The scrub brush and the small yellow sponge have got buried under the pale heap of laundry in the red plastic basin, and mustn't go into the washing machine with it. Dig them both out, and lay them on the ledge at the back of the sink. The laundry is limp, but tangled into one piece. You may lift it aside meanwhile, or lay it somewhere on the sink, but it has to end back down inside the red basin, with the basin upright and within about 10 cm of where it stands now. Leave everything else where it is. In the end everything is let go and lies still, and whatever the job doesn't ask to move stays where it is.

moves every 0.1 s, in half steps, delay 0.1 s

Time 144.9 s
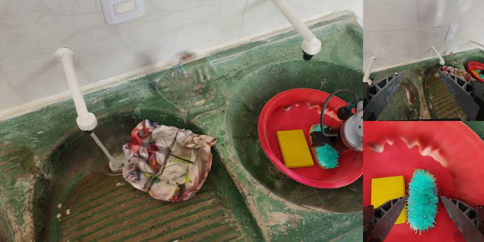C560 R597705353501595530600500498071e625590283 L419598285494558581600498509083e424582158

R500510502
R500510502
R500510502
R500506502500500500460
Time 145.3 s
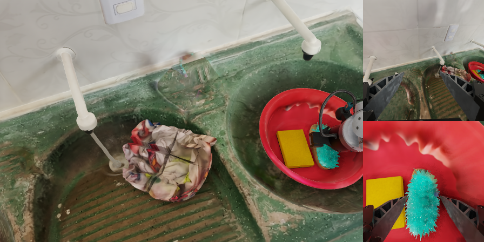C560 R597707353501595530600500498071e624591284 L419598285494558581600498509083e424582158

R502502500500500500460
R502502500500500500460
R502502498500500500460
R502500498500500500460
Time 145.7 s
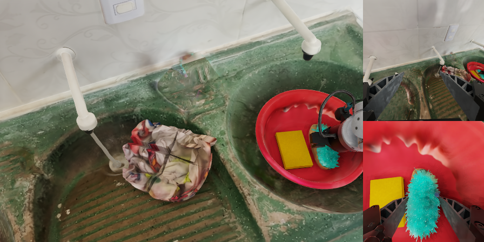C560 R597708353501595530600500498058e624591285 L419598285494558581600498509083e424582158

R502500498500500500460
hold
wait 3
R500478500
R498456500
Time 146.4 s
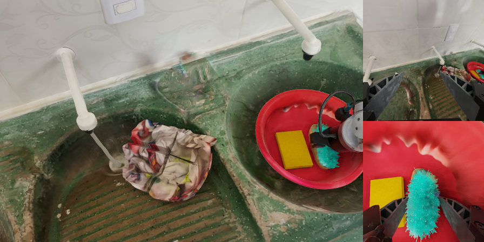C560 R597707352501596529600499499058e625591283 L419598285494558581600498509083e424582158

R487434506504502501490
R475422510507502503490
R453414508509502507490
R436410506511502506490
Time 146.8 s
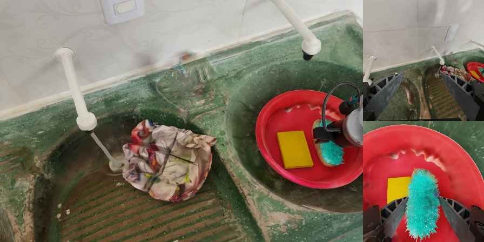C560 R594694351501595531600500497058e629589277 L419598285494558581600498509083e424582158

R426410504509500507490
R424410504509498509490
R418414509509500507490
R415420514509500505490
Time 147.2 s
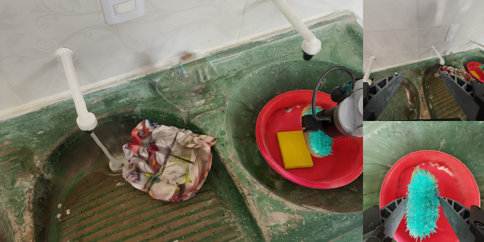C560 R580678350498594535600503495058e629588276 L419598285494558581600498509083e424582158

R405430523507498503490
R399438528
R392450536
R391460542502498500490
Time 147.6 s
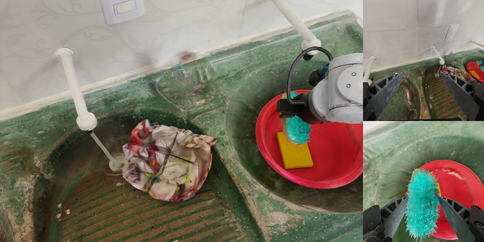C560 R562667354498593536600504495058e623586286 L419598285494558581600498509083e424582158

R392472546498500498490
R391480550497498496490
R391484550497498496490
R388488548497498496490
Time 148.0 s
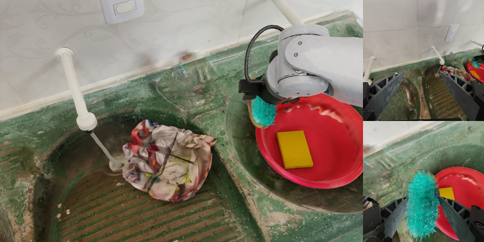C560 R542664363500595533600502493058e607584301 L419598285494558581600498509083e424582158

R398502549497498496490
R407516549
R435528537
R457536525
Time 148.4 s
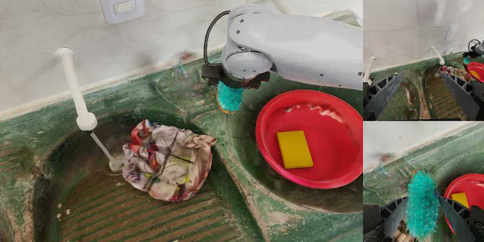C560 R526667372502595531600500494058e591585311 L419598285494558581600498509083e424582158

R480536513
R489536506e485528505
R492520501498500500516e492520501
R491506497498500500516
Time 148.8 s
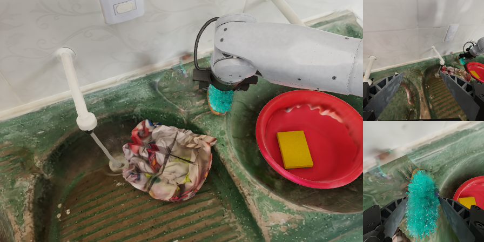C560 R525674374503595531600499494060e586588313 L419598285494558581600498509083e424582158

R492494501500500502512
R492492503
R492492503
R494494503
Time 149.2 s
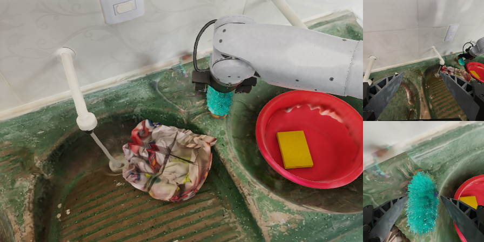C560 R524674374502595530600500494072e586589313 L419598285494558581600498509083e424582158

R496496503
R496496503
hold
hold
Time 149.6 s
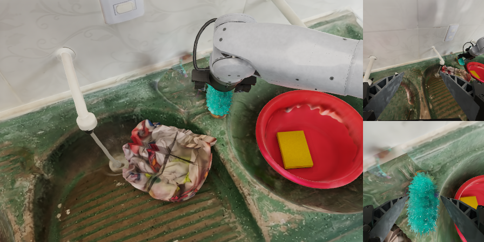C560 R524673374502595531600500494072e586588313 L419598285494558581600498509083e424582158

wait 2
R503476493
R506452487
R534434474504498501500
R563432462
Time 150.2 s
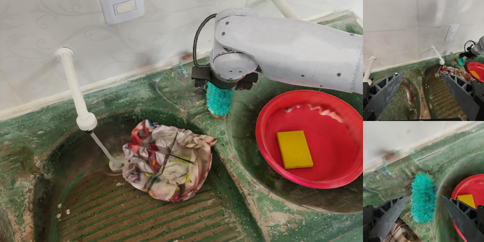C560 R525666370501595531600500496072e592586310 L419598285494558581600498509083e424582158

R598464454507498503505
R616494453509496505505
R631518445505496503505
R629522445505498503500
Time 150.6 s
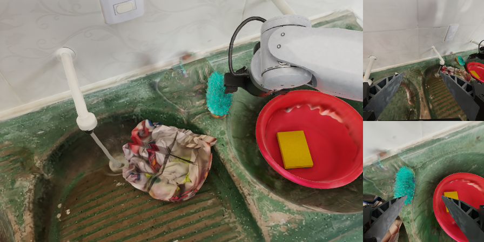C560 R545662361497593536600503500077e612585297 L419598285494558581600498509083e424582158

R623540446505498503505
R617556447502496502500
R605584449500496498500
R590602455499498496500
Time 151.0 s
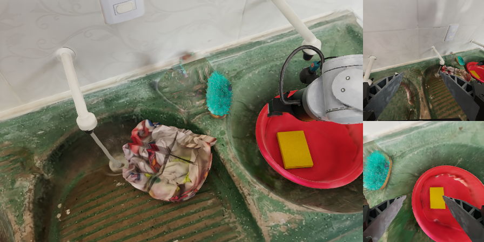C560 R566671353494591541600504506082e627587281 L419598285494558581600498509083e424582158

R567616461497496494500
R554618469495496493500
R537596476495496495500
R523574482495496495500
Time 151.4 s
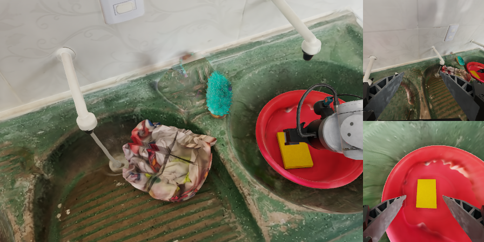C560 R577692348495592540600502509082e629589278 L419598285494558581600498509083e424582158

R513538490
R503514493
R502504498
R502504498
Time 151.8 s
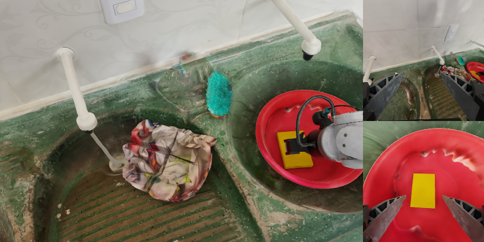C560 R578697347496592539599500510082e627590281 L419598285494558581600498509083e424582158

R502504498
R502502498
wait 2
R499520506500504500500
R494536515500506500500
R490544516500504500500
R492544515
R496542511
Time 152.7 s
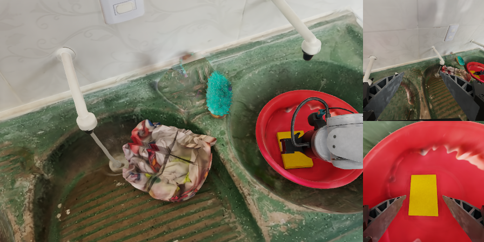C560 R578704350497592540600500506082e623592286 L419598285494558581600498509083e424582158

R496536511
R497520507498502500476
R498508502500502500476
R498502502500500500487
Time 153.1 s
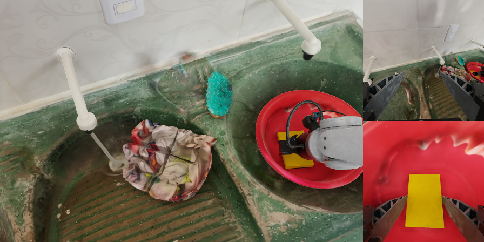C560 R577709352498592539600500505065e620594290 L419598285494558581600498509083e424582158

R498500500500500500494
R500500500500500500494
R500500500500500500494
R500500500500500500504
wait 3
R500474500
R498448500
R493418505502496502500
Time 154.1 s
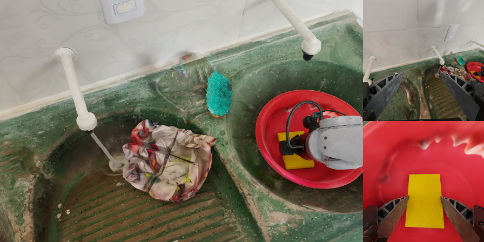C560 R577705351498592538600500506064e622592287 L419598285494558581600498509083e424582158

R489404506502494502500
R483388507505492503500
R477378506505490505500
R463380510505488505500
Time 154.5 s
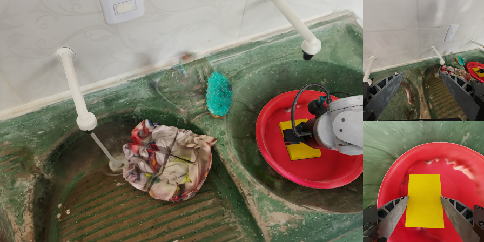C560 R573685350494593538599500514064e627589280 L419598285494558581600498509083e424582158

R449386512505488505500
R424406518505486503500
R406424523506486501500
R387448526504486501500
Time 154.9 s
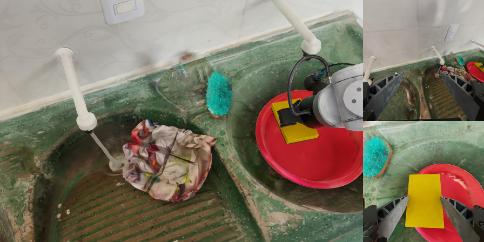C560 R560666352490592538598502522064e626587281 L419598285494558581600498509083e424582158

R379466528504488501500
R377478528504490499500
R375482526502490500500
R375482528504488499500
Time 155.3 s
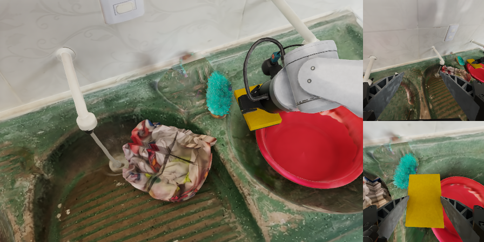C560 R537662357487591539596502527064e613585297 L419598285494558581600498509083e424582158

R375482528504490497500
R376490524502490498500
R376496524502490500500
R398526520500494498500
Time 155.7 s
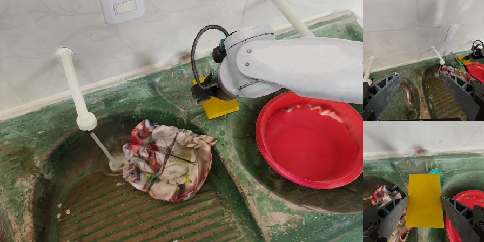C560 R514660363486591539594500533064e595584309 L419598285494558581600498509083e424582158

R416550518498496498500
R443562511496496499500
R465564508495498497500
R485556505
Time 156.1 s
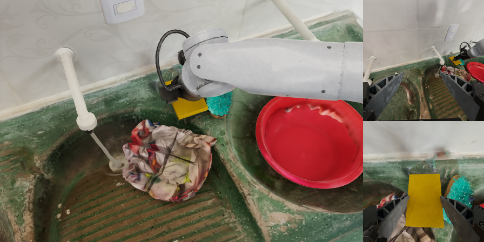C560 R501670367486592537594500534064e582587314 L419598285494558581600498509083e424582158

R492546501
R498526500500500500514
R500510500500500500511e502512500
R500504498498500500506
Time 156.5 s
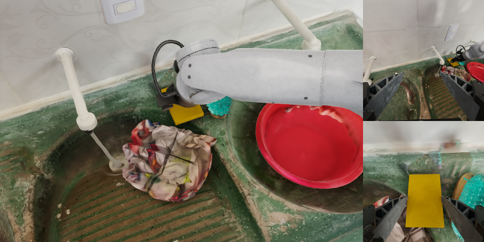C560 R500676367486592537594500535074e578591315 L419598285494558581600498509083e424582158

hold
hold
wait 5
R503480493
R506458489
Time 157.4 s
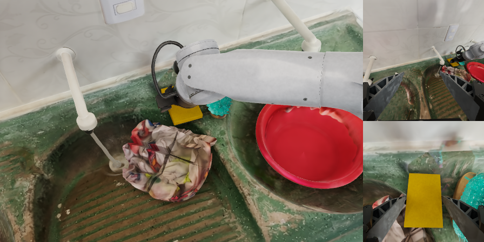C560 R501675366487592536594500534074e579590315 L419598285494558581600498509083e424582158

R501434469500498500495
R500420449500496500495
R489438419500492500482
R484462399498490500484
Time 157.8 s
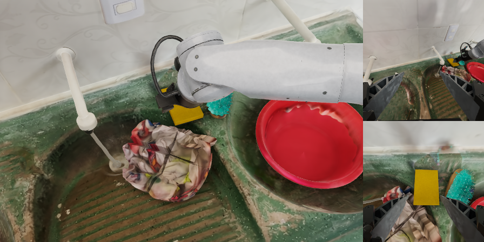C560 R501662356487593535593499536063e583586314 L419598285494558581600498509083e424582158

R481480392496488499478
R482480400496488499485
R485484421498490500486
R489488443500492500493
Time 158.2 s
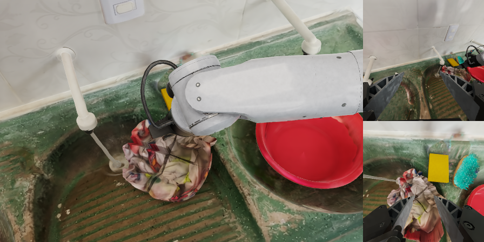C560 R498659336485594531590500543039e585584313 L419598285494558581600498509083e424582158

R493494471
R494496491
R498498498
hold
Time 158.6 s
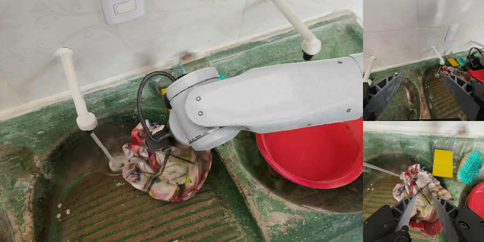C560 R497658332485594531590500545036e583583314 L419598285494558581600498509083e424582158

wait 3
R493508507493504497500
R486518516487506494500
R478530530478508487500
R473540537469512485500
R468542542471514484500
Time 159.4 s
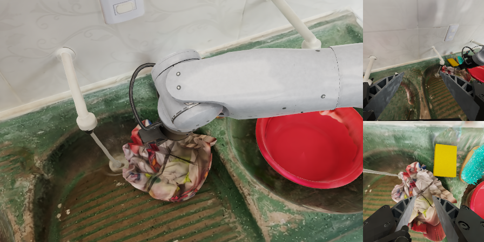C560 R494664337494599516592499539036e574585315 L419598285494558581600498509083e424582158

R468542542471514484500
R475534530478510487500
R481528523484508490500
R489518510491504493500
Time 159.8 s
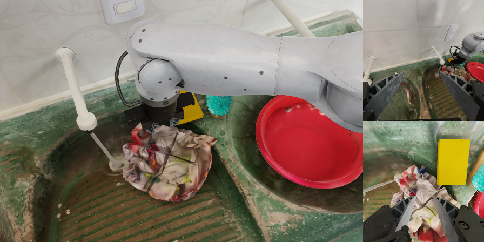C560 R489670344503600499595497532036e560588316 L419598285494558581600498509083e424582158

R496510503
R500504498
R504504499
R504504499
